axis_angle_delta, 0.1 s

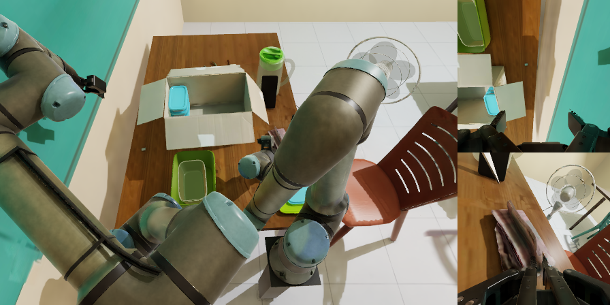R 419 -297 42, 58 -56 -60, -33 -83 45, 9. L 375 330 436, 48 3 -88, -3 100 1, 88. Camera -191 -40 950, 56 -3 -83, -5 -100 0

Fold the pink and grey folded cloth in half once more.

right position: -0.2 0.0 0.0; rotation: -0.67 0.74 0.04 0.6; gripper: 2.6
